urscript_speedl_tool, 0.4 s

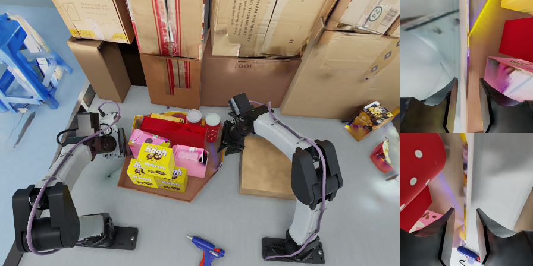R 109 832 415, -34 93 13, 92 36 -17, 28. L -249 829 402, 36 79 50, 93 -37 -7, 29. Camera 901, 2 86 51, 100 -3 0

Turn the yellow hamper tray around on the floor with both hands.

speedl(in_tool([-0.002, 0.002, 0.006, 0.00, 0.01, 0.00]), a=5) # right
rq_move(198) # right
speedl(in_tool([-0.005, -0.002, 0.003, -0.01, 0.00, 0.00]), a=5) # left
rq_move(201) # left
